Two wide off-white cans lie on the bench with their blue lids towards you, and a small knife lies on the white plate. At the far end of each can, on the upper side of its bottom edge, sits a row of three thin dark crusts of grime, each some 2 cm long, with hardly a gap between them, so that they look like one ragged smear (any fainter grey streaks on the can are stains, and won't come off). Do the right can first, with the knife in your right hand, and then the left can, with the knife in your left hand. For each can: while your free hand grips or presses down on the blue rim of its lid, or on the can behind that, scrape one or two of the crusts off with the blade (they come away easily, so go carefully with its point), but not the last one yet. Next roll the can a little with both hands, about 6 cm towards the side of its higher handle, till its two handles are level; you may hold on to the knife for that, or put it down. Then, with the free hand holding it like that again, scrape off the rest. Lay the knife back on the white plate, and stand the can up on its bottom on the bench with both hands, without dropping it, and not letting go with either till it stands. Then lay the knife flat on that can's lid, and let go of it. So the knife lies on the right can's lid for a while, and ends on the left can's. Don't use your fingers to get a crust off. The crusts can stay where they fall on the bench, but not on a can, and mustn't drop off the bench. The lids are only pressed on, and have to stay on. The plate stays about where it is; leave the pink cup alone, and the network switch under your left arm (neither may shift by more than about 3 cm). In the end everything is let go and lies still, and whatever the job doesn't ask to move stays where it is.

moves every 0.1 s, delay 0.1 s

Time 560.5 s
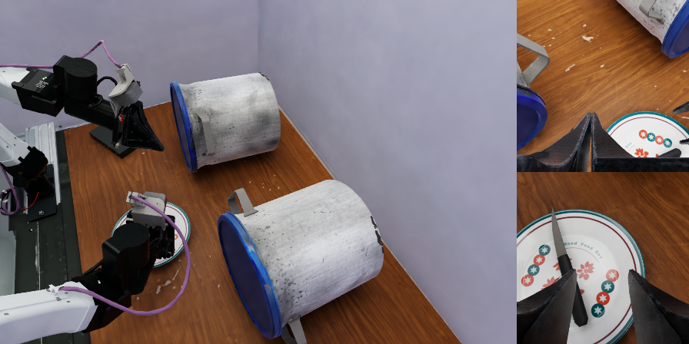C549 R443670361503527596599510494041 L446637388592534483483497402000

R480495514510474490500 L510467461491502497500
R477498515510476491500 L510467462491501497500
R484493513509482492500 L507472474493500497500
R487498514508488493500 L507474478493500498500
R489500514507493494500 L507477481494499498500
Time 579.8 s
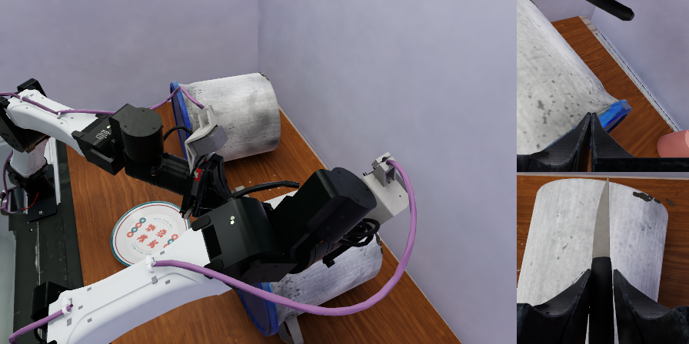C549 R532620328561551561555528421017 L494619330594517469476467409000

R504507501 L501500501
R504507501 L501502501
R504507501 L500504501
R503505501 L500505501
R501502501 L500505501
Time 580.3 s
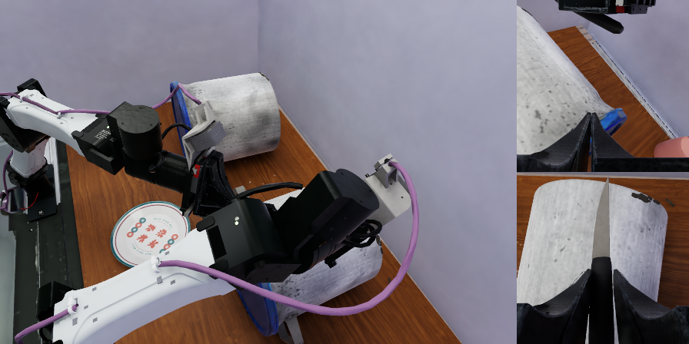C549 R533621329560552561554529421017 L495617329594513469475467409000

L500505501
R498498499 L500505501
R498499499 L499505500
R498498500 L499505500
R498499500 L499505500
R498499500 L500505501
R498499500 L500505501
R498499500 L500505500
R498498500 L499505500
R498495499 L499504500
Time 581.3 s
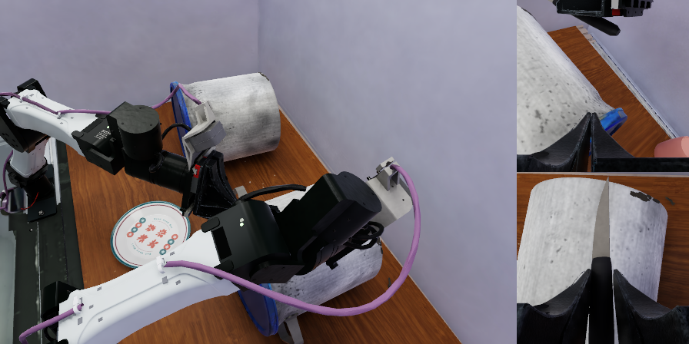C549 R534623329560553560554529421017 L495617329594514469475467409000

R499494499 L500504500
R498495500
R498495500
R498495500
R499496500
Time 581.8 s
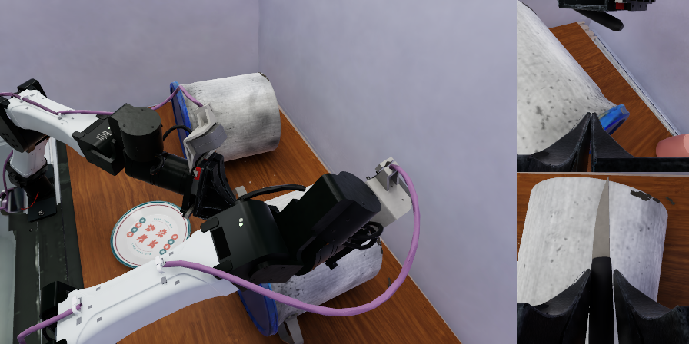C549 R533622329560552560554529421017 L495619329594515469475467409000

hold
hold
hold
R497491490498501493490 L500499501
R494482480496502486490 L499498503
R493486471491503481490 L499498508503499500500
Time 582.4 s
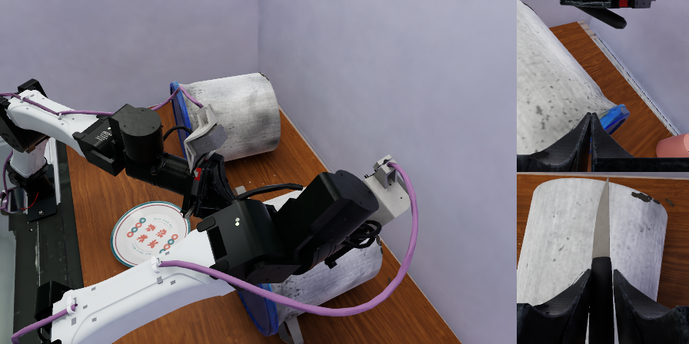C549 R532622328560552560555528421017 L495619329594515469475467409000

R498483466488504474490 L498498514505499501500
R507491465487505473490 L498500526512498501500
R513505466486505477490 L499502540517497502500
R514516468486505481490 L500501551520496502500
R512522468486505483490 L499498557522495502500
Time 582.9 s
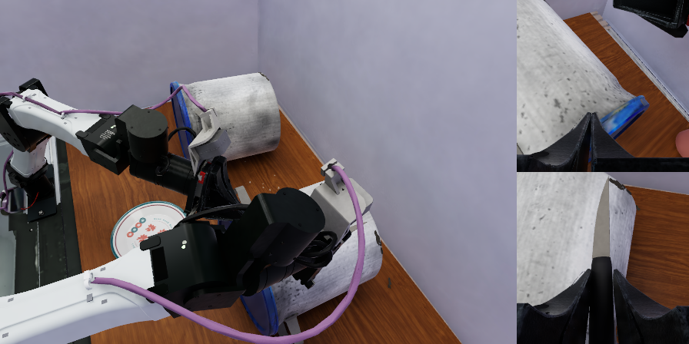C549 R526620318571544555559505419017 L496624334593522472477477406000

R505525468489504486490 L497490552519496500500
R499522469492504487490 L495482545516497497500
R495521471495503489490 L495476536511497495500
R493523473497502491490 L495473530508497493500
R490528478498502494490 L495475520504498492500
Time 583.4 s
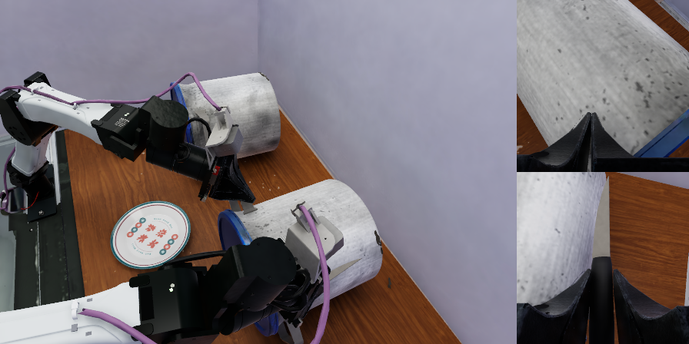C549 R523632308576542549558490419017 L498630349593531480480497402000

R489532481499503497490 L495479512500499492500
R489530493500503500490 L496480507498499491500
R492526502500503501490 L497479506496499490500
R496518509500503501490 L496482509496499491500
R496517512500504502490 L495487512497499493500
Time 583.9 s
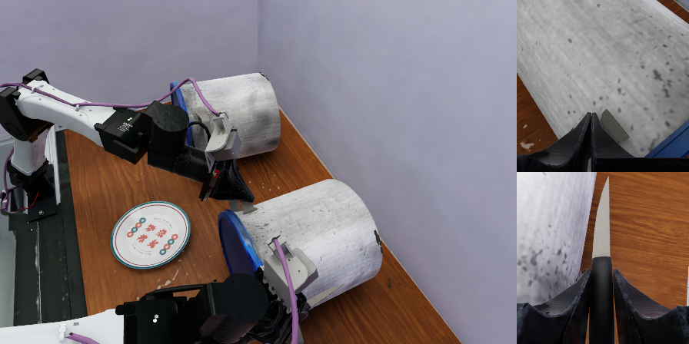C549 R517643303578542547556488418017 L497634352594530481480501402000

R494513516500504502490 L493490517498500495500
R493510515500504503490 L492492521498500496500
R493507513500505503490 L489493525499501496500
R492508514500505503490 L487491526498501496500
R492510514500505503490 L486488525498502495500
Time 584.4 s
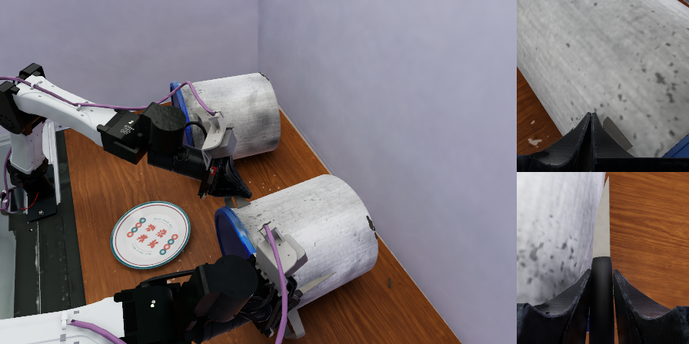C549 R514644310578542547557487419017 L496639358594529483482501402000

R492510513500506504490 L486483523497503493500
R493511512500506504490 L486481521497504492500
R494510511500506503490 L486481521497504491500
R494511510500506503490 L487480521497504491500
R494511509500505503490 L488479520497504491500
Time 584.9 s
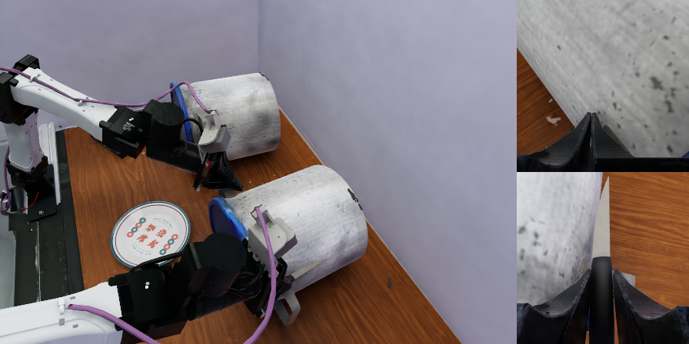C549 R511644316578542547556487418017 L491645368593532483482501402000

R494511508500505504490 L489479519497503491500
R495512507500505504490 L490479517497503491500
R496511504500504503490 L491487513497502493500
R498512502500504504490 L492494510498502496500
R499514499499504504490 L494490506498502496500
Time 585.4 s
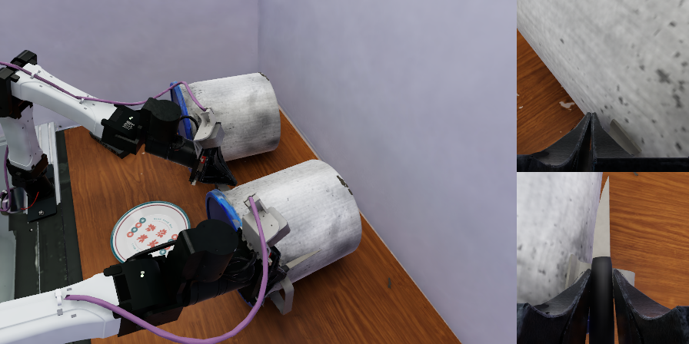C549 R510644320578541547556487418017 L487651375593532482481501402000

R499514498499504504490 L495488502498502496500
R499514498499504504490 L495486499498502496500
R499514498499504504490 L495485498498502496500
R499514498499504504490 L495485498498502497500
R499514498499503504490 L494485499498502497500
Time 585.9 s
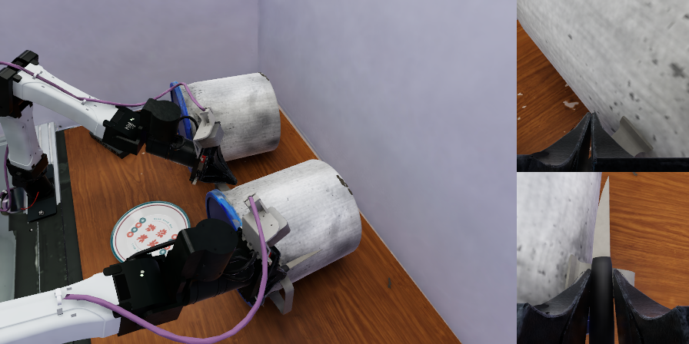C549 R510644320579541546555487417017 L487652377593531482481501402000

R498511497499502504490 L495476499498502495500
R497507497499501504490 L497469501498501493500
R497505496498500507490 L499460503498500494500
R497502494497500510490 L498455505497500495500
R502488497500500513490 L495445500495499497500
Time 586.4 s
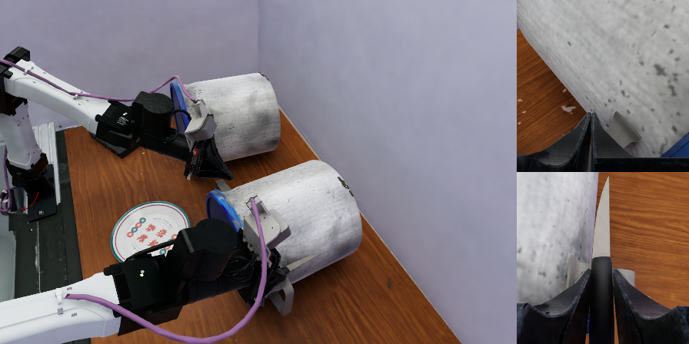C549 R509644319579543544553488416017 L485646376594528479479500402000

R509473501504500515490 L492433494492498497500
R518466511510500516490 L492434482488498497500
R522467517514501517490 L491444471485497499500
R520478524514500519490 L496462461486498500500
R516487529513500520490 L501475455488498501500
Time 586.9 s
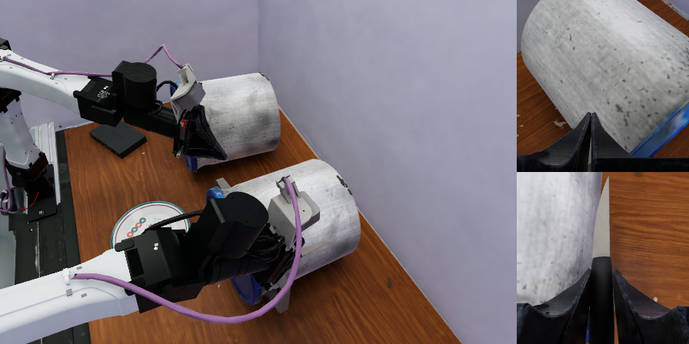C549 R516634323574549546552501415017 L483626372595522477478491403000

R512491528512499518490 L505482460490498501500
R509490530512500516490 L512487464492496501500
R508488530511500514490 L515496468493496502500
R507486530510499512490 L515501471495496503500
R505487529509498510490 L513503475495496503500
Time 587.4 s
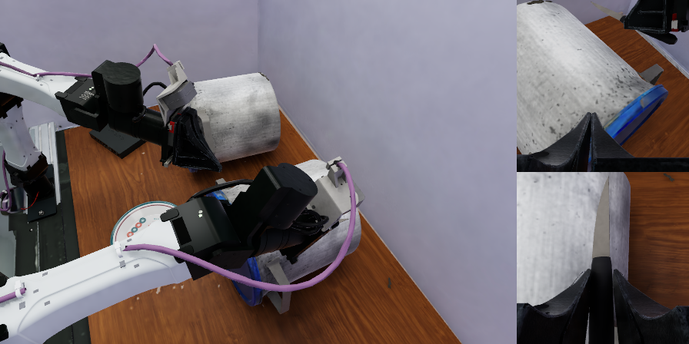C549 R523630333566555551548521415017 L483618356594518472475482405000

R499493520506498508490 L511501484497496502500
R499492513505498506490 L510501491497495501500
R499491510504499504490 L510503496498496501500
R503486510505499502490 L510505496499496501500
R503487510505498501490 L510505495499497501500
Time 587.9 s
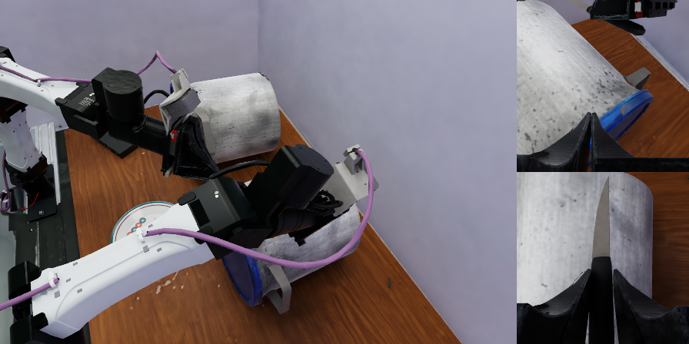C549 R526628339563556553545530416017 L484618351594519472475479405000

R502489509504498502490 L510505495499497501500
R502490509504498502490 L509504494499497501500
R502489509503498501490 L509504494499497501500
R501491508503497501490 L508503494499497501500
R498493506502497501490 L508504495499497501500
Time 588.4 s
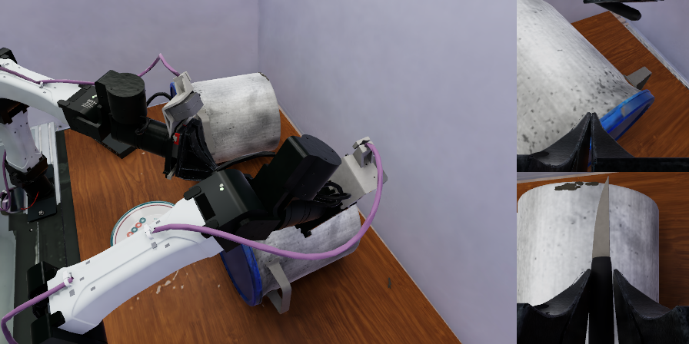C549 R528624342564555555544533416017 L485619351594519472476479405000

R497495505502497501490 L508503496499497501500
R497496503502497501490 L508502496499497501500
R497495504502497500490 L508502496499497501500
R498495504502497500490 L508503496499497500500
R498495503501497500490 L506504497
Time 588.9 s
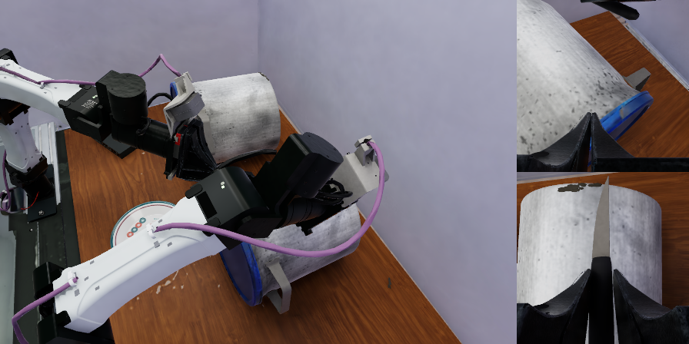C549 R528624342563555555544534417017 L485619350594519472476478405000

R498495503 L503504498
R499497502
L501497501
R500502500 L501495501
L500496500
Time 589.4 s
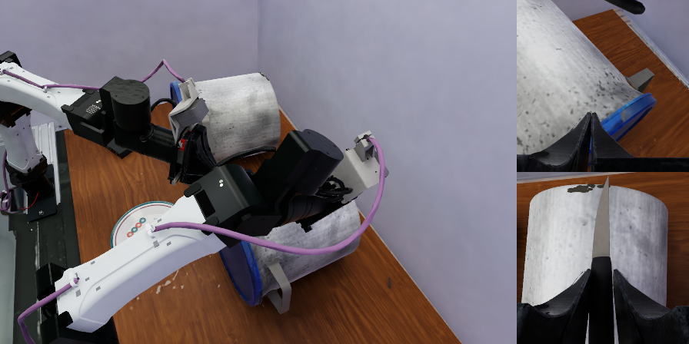C549 R527623343562554557545535418017 L486621349594521474479478405000

L500496500
L500498500
L500498500
R501498499 L500498500
R501498499 L500498500
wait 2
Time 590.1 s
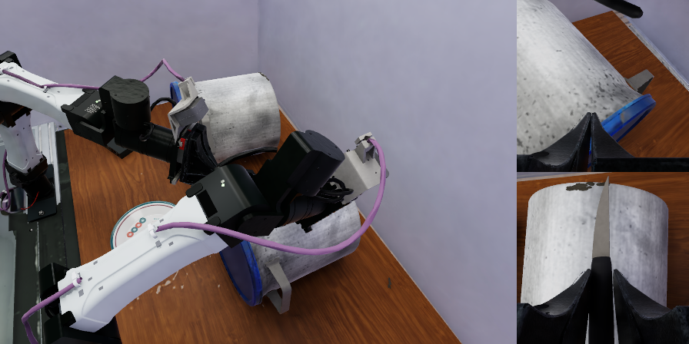C549 R527623343561555557545535418017 L486620349595520474479478405000

hold
hold
hold
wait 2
R496504506501500502490 L500509492494499502500
R493508513502500504490 L501517484486499503500
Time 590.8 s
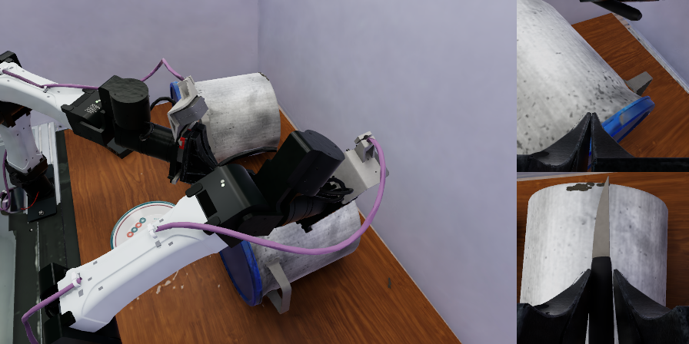C549 R527623343561555557546535418017 L487619349595519474479478405000

R489513519502499506490 L500521484486499503500
R486517524502499508490 L499527487490499503500
R484521525502499510490 L500529494495499503500
R485526524502500511490 L501528498
R490524516501501510490 L501530499500499502500
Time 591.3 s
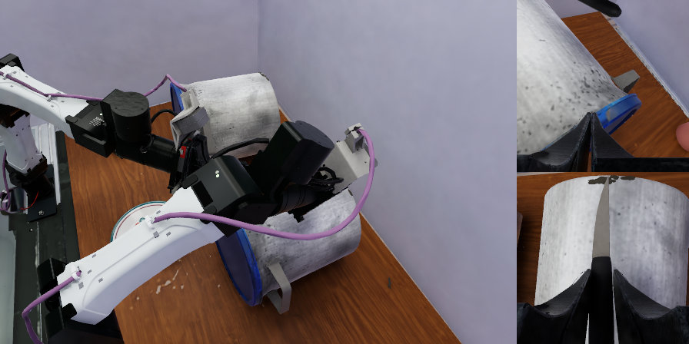C549 R523624350558555560547537420017 L486624346595517472479467408000

R493521509501502508490 L501534500
R497515505501502506490 L500527500
R498513502501502505490 L500522500501499503500
R499506502501502503490 L498522501502500506500
R499505502501501503490 L498522501502500506500
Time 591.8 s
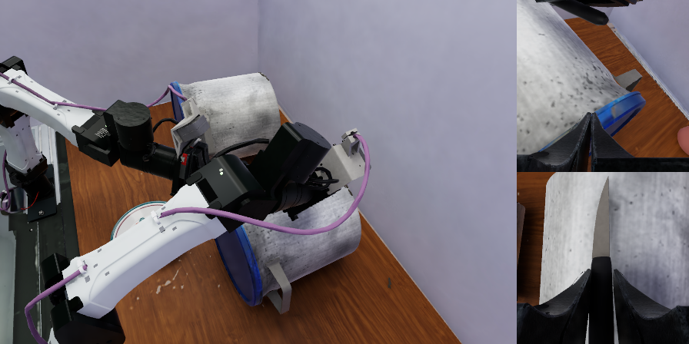C549 R521629352555559560545540420017 L487627345595514472478466409000

R499504502 L498522501502500506500
R499503502 L498522501502499506500
R499503502 L498522501502499506500
R499503502 L498522501502500506500
R499503501 L498522501502500506500
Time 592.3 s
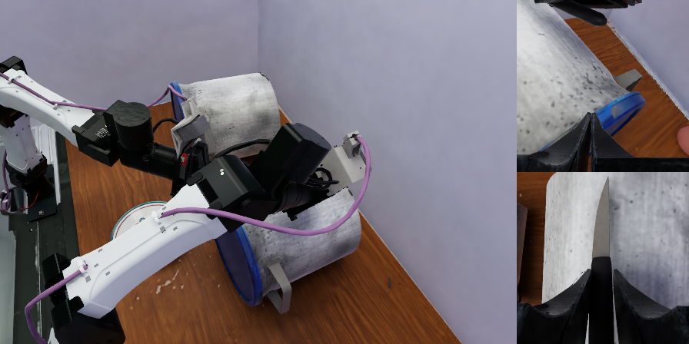C549 R521629353555559560543542420017 L487627345595514472478466409000

R499503501 L498522501503500506500
R500503501 L498521501503500506500
R500503500 L498521501503500507500
R504505504500500499490 L498521502503500507500
R507504507501500498490 L498521501503500507500
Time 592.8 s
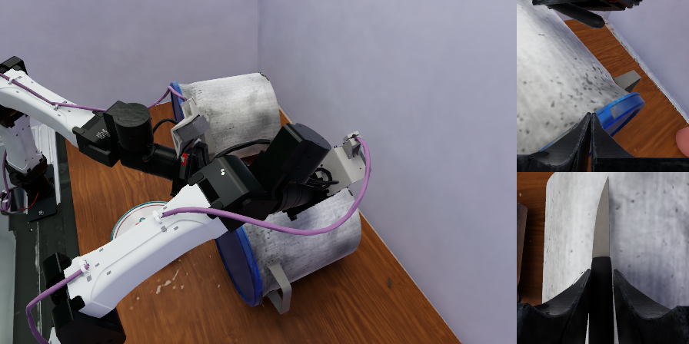C549 R521629353554559560543542420017 L487627345595513472478465409000

R512505509502500496490 L498521501503500507500
R516505511503500495490 L498519501503500506500
R517505510503500495490 L498518501503500506500
R517505509503500495490 L498519501503500506500
R514489506505500492490 L498518501503500506500
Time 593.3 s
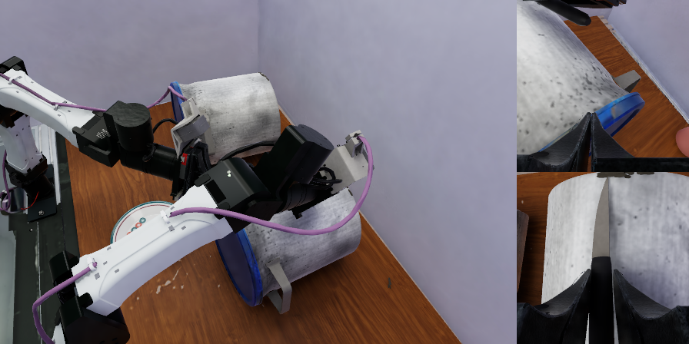C549 R525631356556556561545542421017 L487627345595513472478465409000

R510471502506501490490 L498519501503500506500
R506454499508501487490 L498519501503500506500
R504452498508501487490 L498519501503500506500
R498454488508503494490 L498519501503500506500
R490458477508506502490 L498519501503500506500
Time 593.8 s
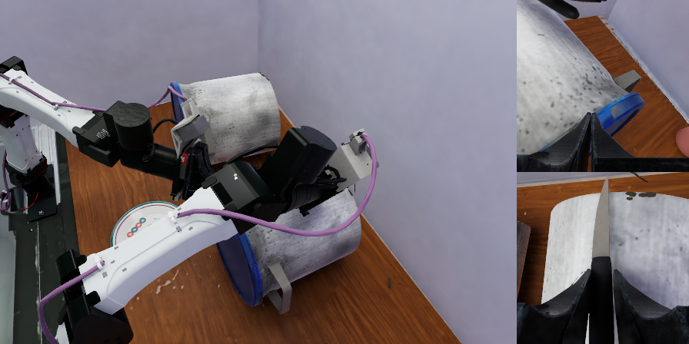C549 R528630358558551563547542422017 L487627345595513472478465409000

R485457469509508507490 L498519501503500506500
R483455464510510509490 L498518501503500506500
R489473470506509509490 L498519501503500506500
R493493480503506509490 L498519501503500506500
R496509490499503509490 L498519501503500506500
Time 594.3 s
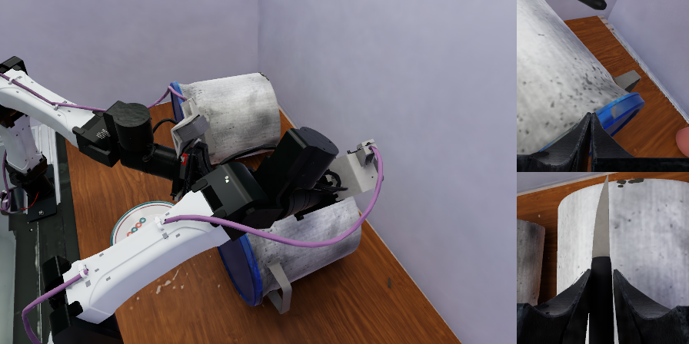C549 R525625352558553562536552422017 L487627345595513472478465409000

R495515493498501509490 L498519501503500506500
R495519494497501509490 L498519501503500506500
R496513494497501506490 L498519501503500506500
R497505494498501504490 L498519501503500506500
R497503493499501503490 L498519501503500506500
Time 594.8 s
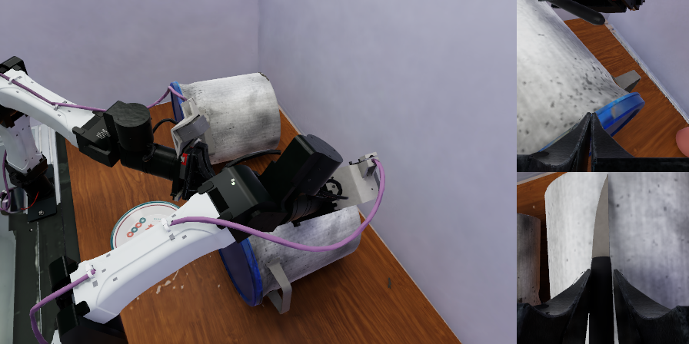C549 R524630351554559560531553421017 L487627345595513472478465409000

R498503492499501503490 L498518501503500506500
R498503492499501503490 L498519501503500506500
R497503493499501503490 L498519501503500506500
R501504497499501501490 L498519501503500506500
R505506501500500500490 L498519501503500506500
R509507504501500499490 L498519501503500506500
R514507507502500497490 L498519501503500506500
R518508509502500496490 L498519501503500506500
R520508510503500495490 L498519501503500506500
R517491505504501492490 L498519501503500506500
R515472501506501489490 L498519501503500506500
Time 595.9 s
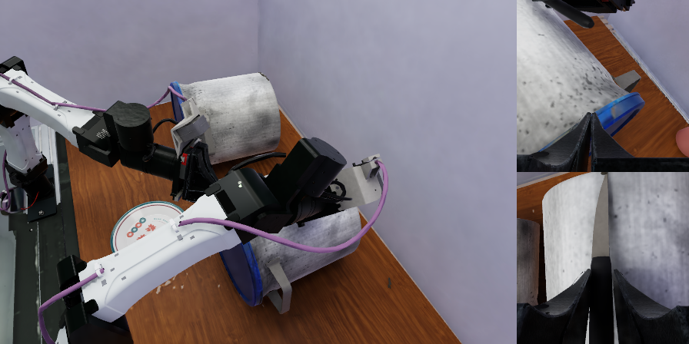C549 R526632353555557561532553422017 L487627345595513472478465409000

R512455496508502485490 L498519501503500506500
R512452496508502485490 L498519501503500506500
R506456493503499485490 L498517500503500506500
R496460490498497486490 L497515500503499506500
R491458490496495485490 L497505498503499505500
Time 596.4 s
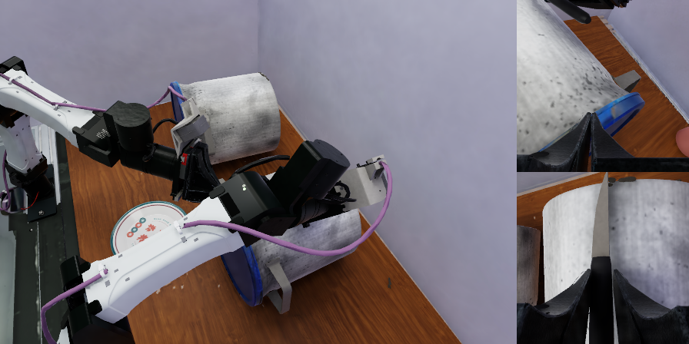C549 R528632352556555561533553422017 L487627345595513472478465409000

R489456490496494484490 L497496496503499504500
R489454491496495483490 L498489495503499504500
R491454492497495484490 L498484493502499503500
R493460493498497486490 L499485493
R496469494498497488490 L500480493500500498500
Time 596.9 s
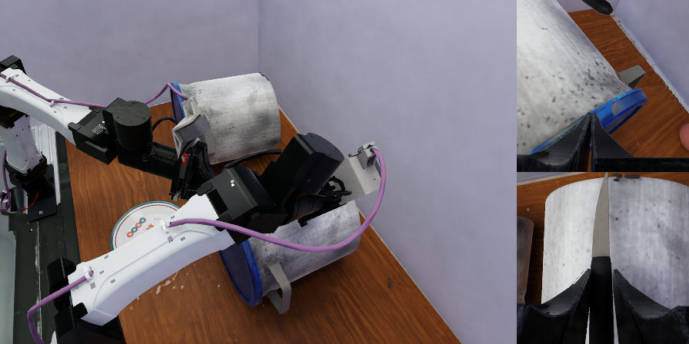C549 R526627350557555562541546421017 L486628345595519475482467407000

R497473495497497489490 L501477494499501496500
R497474495497497489490 L501473494499501495500
R496474496497497489490 L502470494498501494500
R498475497497497488490 L502467494498501493500
R498475498498497488490 L503464494497501492500
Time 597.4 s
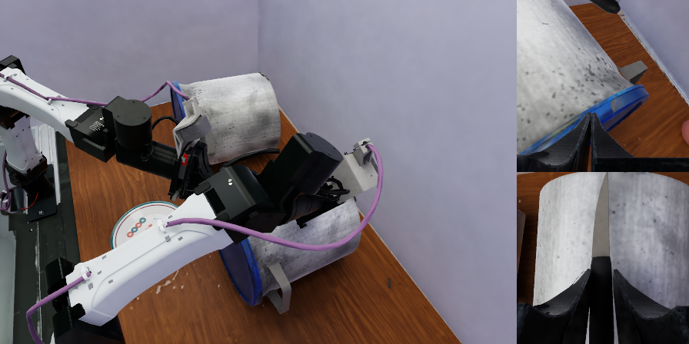C549 R525628349555557561544542421017 L486628345594522475483468407000

R498475498498497489490 L503463494497501491500
R497475498499498490490 L503463494497501491500
R497474499499498490490 L503463494497501490500
R498474499500499491490 L503463494496501490500
R498474499500499491490 L503463494496500490500
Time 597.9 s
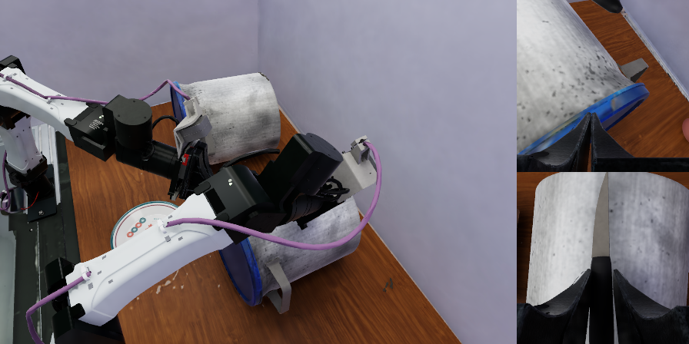C549 R525629349555557561547539421017 L485628345594524476484468407000

R498473500501499491490 L503463494496500490500
R498473500501499491490 L503464495496500490500
R498474500502500492490 L503468498497500491500
R500478500502500494490 L503477501497500493500
R502487500502500496490 L502484502498499495500
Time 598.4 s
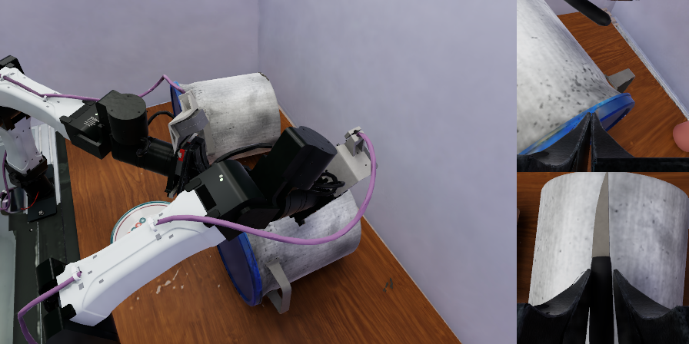C549 R524624348557555561550536421017 L486622343595519474481467407000

R504497501 L502489502499499496500
R504510501 L501492503
R503512501 L500494502
R503512501 L499496502
R503512501 L499497502
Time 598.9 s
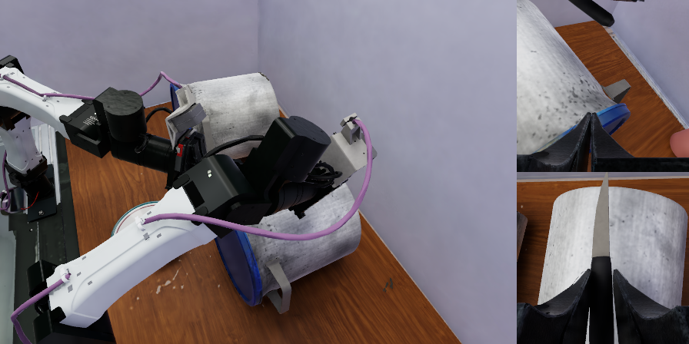C549 R524619348560550562552535422016 L487619343596515475481467408000

R502512500 L499498502
R502510500 L499498501
R502510500 L499498501
R502505500 L499498500
R502503500 L499498501
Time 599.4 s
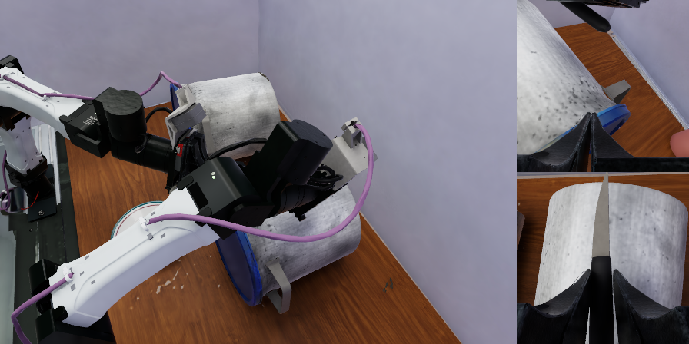C549 R524621348559552562551535422016 L487619343596515475481467408000

R501503501 L498498500
R501503501 L499498501
R501503501 L499498500
L499498501
hold
hold
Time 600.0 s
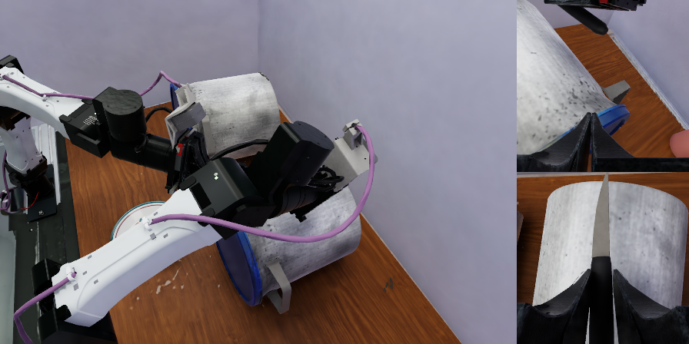C549 R524622349559552562551535421016 L487619343596515475481467408000

hold
R498495498501500499490 L491498513502499501538
R495491496501500498490 L483496526504497501538
R493487495501500497490 L477496536506496501532
R488482494501500496490 L474503543507494502500
R485471492502500493490 L477513546508493504500
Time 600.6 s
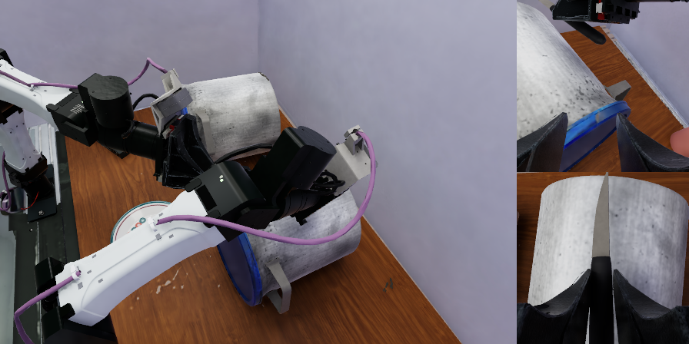C549 R524626349557555561550535421016 L481613348596512476481469407037

R483464491503499491490 L479523543509494506500
R480462489503498488490 L479528541509494507500
R477466488502498487490 L477529541510495508500
R475472488500497487490 L477527540509495508500
R469472487500496485490 L476525541509495507500
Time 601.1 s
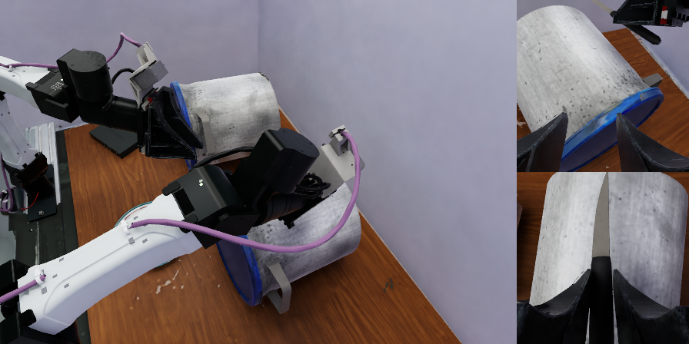C549 R519622345559552562552534421016 L472611364598514484488476404037

R465473487499495482490 L476525541509495507500
R461476486498495482490 L477528538509496508500
R459474486498494481490 L477528536509496509500
R460474485498494480490 L477528535508497509500
R460479483497494482490 L478530534508497509500
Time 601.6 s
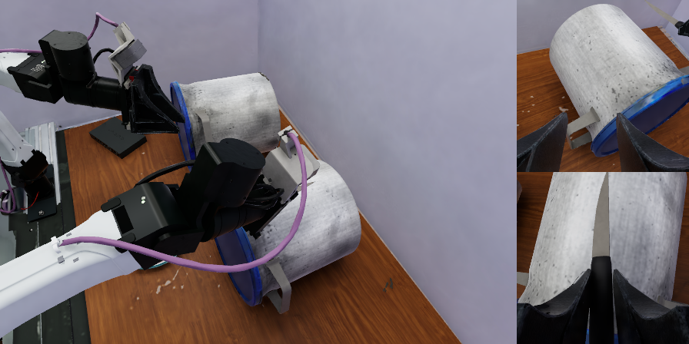C549 R505620340562547563559525424016 L462609380599514493495483402037

R458483482497495482490 L477530535508497509500
R458484482497495483490 L478530534508498509500
R458487482497495483490 L478531532508499509500
R458488484497496484490 L478530533507499510500
R459491486498496484490 L478530533507498510500
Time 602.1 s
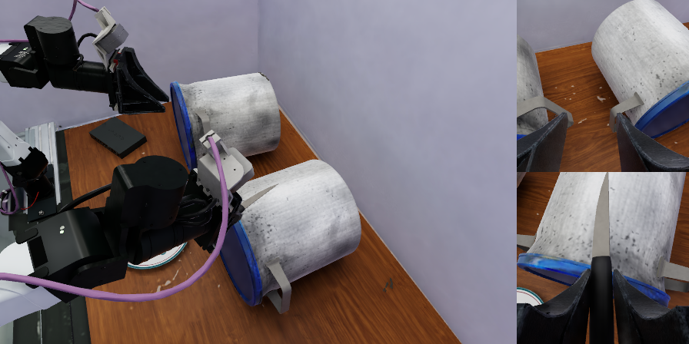C549 R488617333564539566567512427016 L451609396599515502503491400037

R460494487498496486490 L479530532507499510500
R460500491500497488490 L481530530506499510500
R460504495501498489490 L483530528505499510500
R464507499502498491490 L488530523504499509500
R466510503503498492490 L496532512502501509500
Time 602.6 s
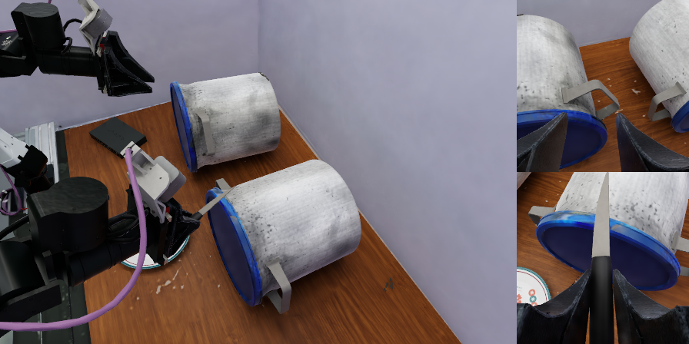C549 R471618330564531570573503432016 L442607410598515511511498401037

R469511505504499493490 L503532503500502509500
R468515508505499495490 L509532497499503509500
R468517511505500496490 L509532497499503509500
R470517512506500496490 L509531497499502509500
R473517512506501497490 L509531497499502509500
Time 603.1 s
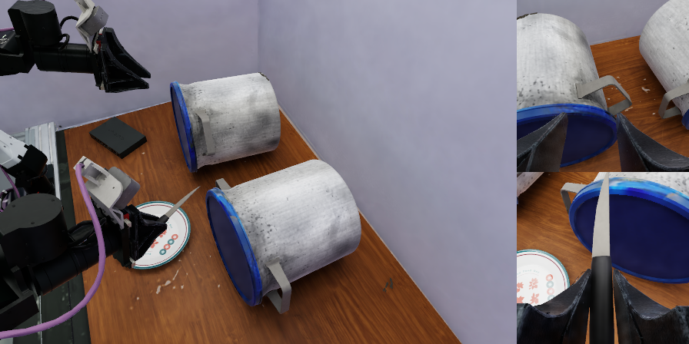C549 R456625334560527575578500437016 L440608413598515512512500401037

R479521515504501498490 L509531497499502509500
R485523517503502499490 L510531497499502509500
R488525520502502500490 L508529497499502508500
R489529523502501501490 L505522498499502506500
R489529526502501501490 L501511498499501503500
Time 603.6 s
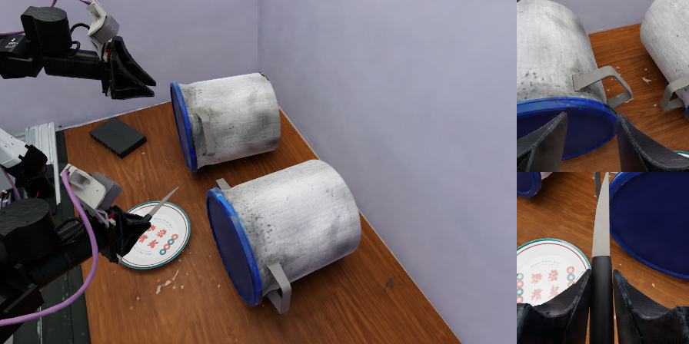C549 R446636341557527578581499441016 L442614413597522511511501401037

R489527526503500501490
R489526527503500500490 L500496501
R489525528504500500490 L500496501
R490525527504500500490 L500496501
R489524529504500501490 L500496501
